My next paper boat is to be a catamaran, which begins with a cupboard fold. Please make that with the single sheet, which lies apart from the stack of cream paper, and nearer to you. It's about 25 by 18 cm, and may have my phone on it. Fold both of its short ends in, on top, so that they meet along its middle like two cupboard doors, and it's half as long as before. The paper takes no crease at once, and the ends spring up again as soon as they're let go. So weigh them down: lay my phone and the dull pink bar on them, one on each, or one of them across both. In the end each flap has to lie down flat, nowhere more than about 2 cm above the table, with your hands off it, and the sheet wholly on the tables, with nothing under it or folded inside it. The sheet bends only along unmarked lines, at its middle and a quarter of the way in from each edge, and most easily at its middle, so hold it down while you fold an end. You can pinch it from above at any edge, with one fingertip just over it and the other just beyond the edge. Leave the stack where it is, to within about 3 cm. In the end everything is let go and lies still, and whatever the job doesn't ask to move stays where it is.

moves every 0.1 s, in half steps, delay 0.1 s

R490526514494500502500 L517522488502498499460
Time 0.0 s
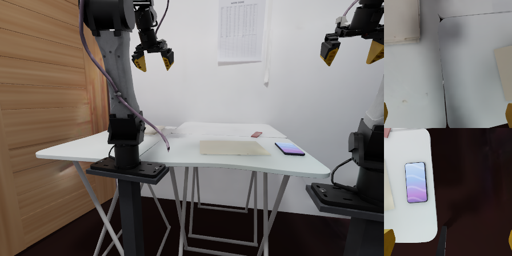C511 R618473392513588545597499474094 L467474439513590542596499472094

R481554526491498503500 L531546474504496499460
R468592547483498506500 L554570454509490497460
R463614557479500505500 L564580440514484497477
R458628561474502505500 L567590432513478495489
R459630559474502505500 L561596437513470495500
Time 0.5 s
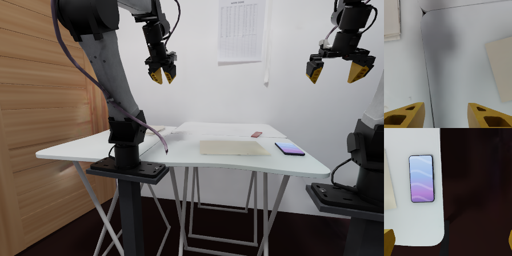C511 R611492401507594535598501479094 L481490429515587546595500468033

R459628559474504505500 L556598442513466495500
R459626559474504505500 L553598446516462497500
R458628561476502504500 L553596450518460496500
R458628561476502504500 L552592454521460493500
R461612552478502503500 L553590458523458492500
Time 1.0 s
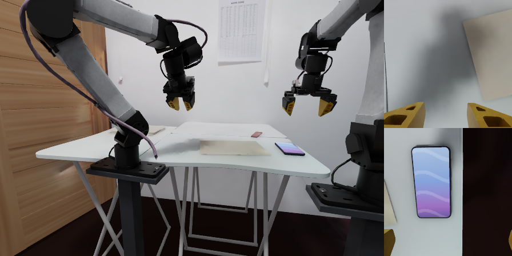C511 R602520414502599517598501481094 L497514414511584552596504473032

R465596546482502502500 L555592458523458492500
R475560545491502499500 L550580466522462490500
R482536546497500499500 L542564475521464488500
R492506543 L531540485519470487500
R498492537509500497500 L524528490517476488500
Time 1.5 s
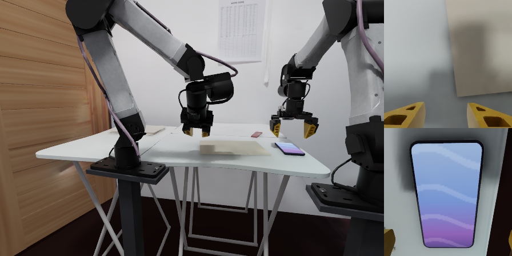C511 R596538418500600502598501481094 L508533404502580560599508486032

R500486530510502499500 L515510499515482488500
R500486530509500497500 L508498506511488490500
R499486528509500497500 L505492509509492490500
R499486528509500497500 L503492508506494494500
R499490522508500497500 L502492506507496495500
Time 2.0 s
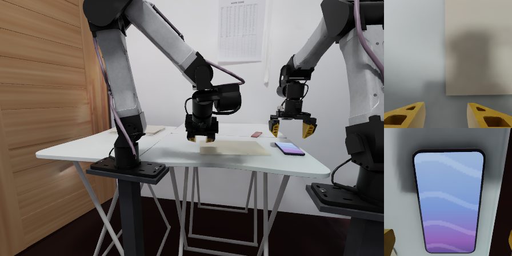C511 R596537419500600504598501481094 L510535403501578563600504493032

R500494513 L502492506508498497500
R500498506 L501494504
L501496502
hold
hold
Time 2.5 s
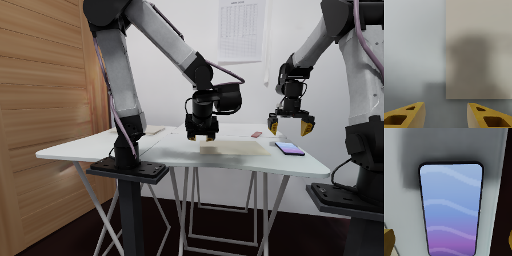C511 R596536421501600506598500480094 L510534404501575566600503494032

hold
hold
R500524500 L503520514
R500548500 L504542528497498499500
R501562491 L497554533498500505500
R498570471488500502500 L487556530496502512500
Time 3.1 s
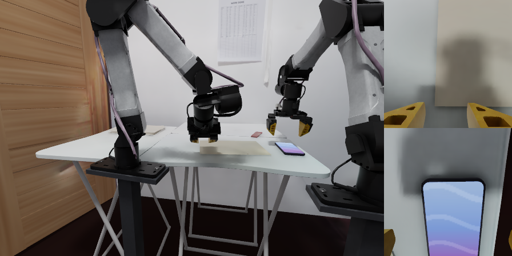C511 R596539426501599512598501480094 L512538407504574567600498496032

R499564466488500502500 L490550520496504512500
R498554471490500501500 L493546515495504510500
R498542471490500501500 L492536507495504510500
R498536471490500501500 L492526503494504508500
R498528471490500501500 L496516499494504506500
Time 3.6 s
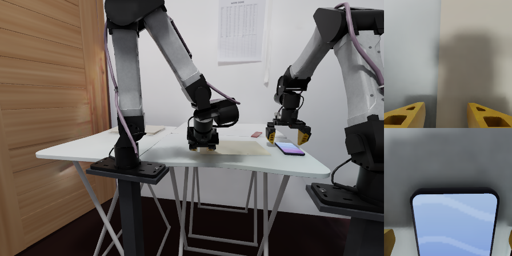C511 R596547425501599510598501480094 L511546410502574567600501496032

R499524473490500501500 L496510501493502505500
R499520473492500501500 L496510501495502504500
R499518473492500501500 L496508501495502504500
R499518473492500501500 L497508499495502504500
R499518473492500501500 L497506499495502504500
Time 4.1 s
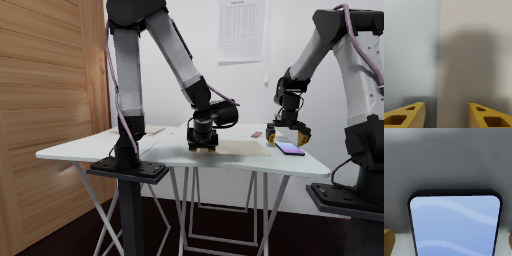C511 R596548424501600509598501480094 L511546410502575566600502495032

R499512479494500502500 L497504499
R500506487
R501504491
R501504491
R501504491
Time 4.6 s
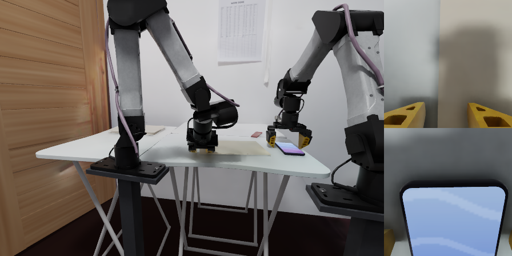C511 R596549423501600507598500480094 L511547410502576565600502494032

R501504491
R501504491
R501504491
R499504492
R499504492
R501504491
R501504491
R501502491496502501464 L503500501500500500468
R499498492496502501464 L502500499500500500468
R502498493497500499482 L502500499500500500489
R502498495498500501488 L504500499500500500492
R502498495498500501488 L504500499500500500492
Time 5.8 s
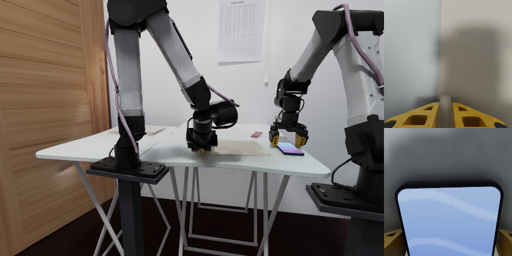C511 R596549423501600507598501480071 L510547410501576565600503494008

R502498495498500501488 L504500499500500500492
R501498496 L504500501
R501498496 L504498501
R501474496 L504498501
R501450496 L504498501
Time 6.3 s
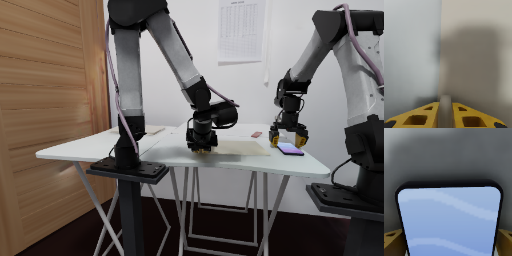C511 R596549422501600507598501480071 L510547410501576565600504494009

R489440499502516499490 L503494520501518497492
R478432522512530498490 L501490540501534497492
R468434536520550495490 L491494554499554504492
R455438541521562495490 L484500556501568515492
R451442540523572494490 L492508556500578519492
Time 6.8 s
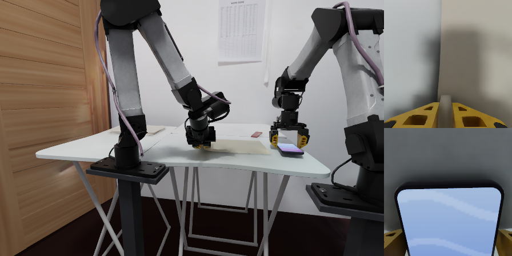C511 R591547416502600498593498464071 L512545421517574565598495481009

R452446538521578495490 L503512550498586520492
R454448537523580494490 L518512547500590517492
R454448537523582494490 L530516543499592515492
R452450538523582494490 L545510537499586509492
R452450538521582495490 L554502539503578501492
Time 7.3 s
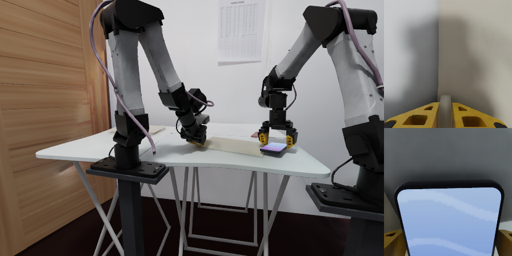C511 R583546415507600497568493427071 L513547435535577553582502442009

R444454541522582497490 L544502512501558497492
R447460537520582495490 L528502495501540497492
R448468533517584494490 L518502485499524498492
R449476530515582495490 L512502487497516499492
R459492529513570495490 L509502490497512499492
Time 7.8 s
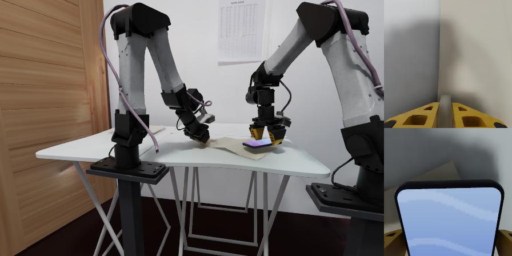C511 R573543416509600497531495405071 L518547438546577545568502427009

R467500528513554495490 L507502491497510497492
R483508529512536498490 L506502492497506499492
R488512532512520498490 L502502495
R492514530512510498490
R493516523510506499490
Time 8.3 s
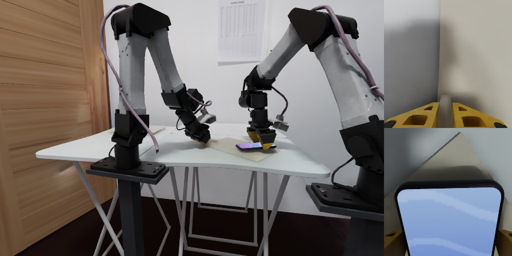C511 R569547417511599496504496400071 L519547437549577542564501424009

R495516517508504497490
R498516511
R498514511
R498512511
R498512511
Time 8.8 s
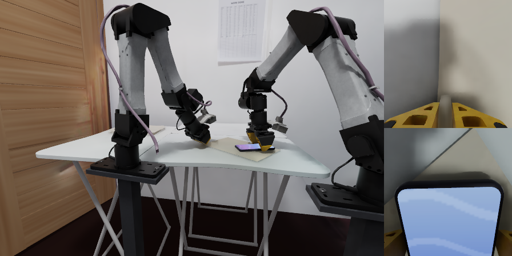C511 R569548418510599498504498400071 L519547437549577542564501423009

R498512511
R498510507
R500508506
R502506506
R502506506
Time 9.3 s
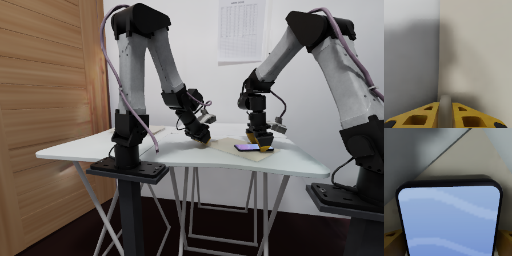C511 R568548419511599499503499400071 L519547436548577542564501423009

R502504506
R501504504
R501504504
R502504506
R501504504
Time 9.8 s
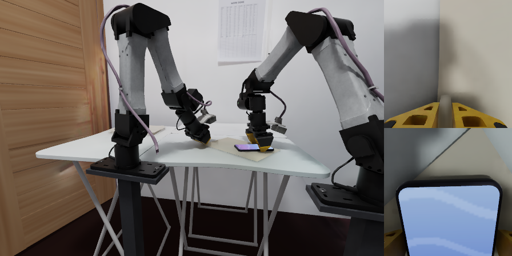C511 R568549419512599499502499400071 L519547436548577542564501423009

R501504504
R501504504
R502504506
R501506504 L501488497
R501508504501498496490 L503474497
R501508504 L508460493
R501508504 L514448491505498496492
R503508503 L524440483507500495492
R503508503 L532438476506500494492
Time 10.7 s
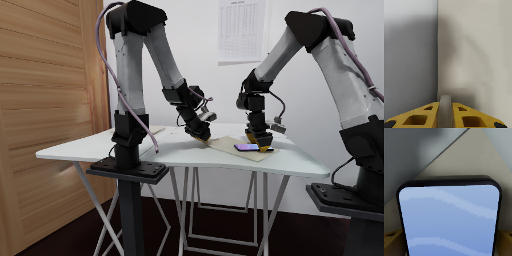C511 R568549419513599500503500400071 L519543435545579541566501425009

R503508503 L540444469506502494492
R503508503 L548452460504502492492
R503508503 L554462454501504491492
R503508503 L561470445498506488492
R503508503 L568484438493508486492
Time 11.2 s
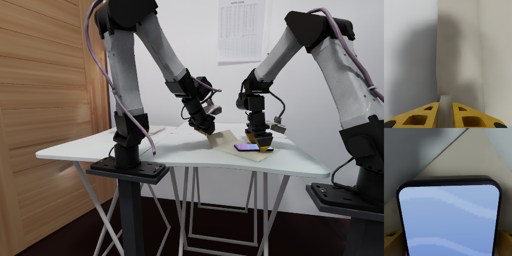C511 R568549419513599500503500400071 L523536431539578549569510428009

R503508503 L575494430490510482492
R503508501 L579510424485514482492
R503508501 L587522415480518479492
R501508502 L588542412475522477492
R501508502 L591556407470524474492
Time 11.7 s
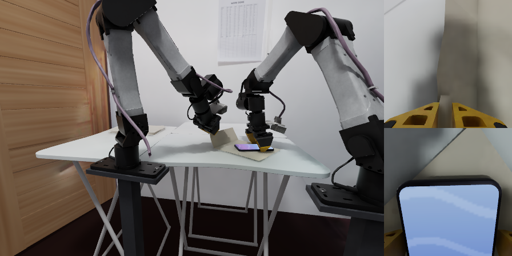C511 R569548419514599501503500400071 L525534429532574559572521434008

R496500501 L584572405466528474492
R491490499496498506490 L575588400460530476492
R487484498496496508490 L566590397453534480492
R485478501497496510490 L563588396450536484492
R491476503498476511490 L563588394448538484492
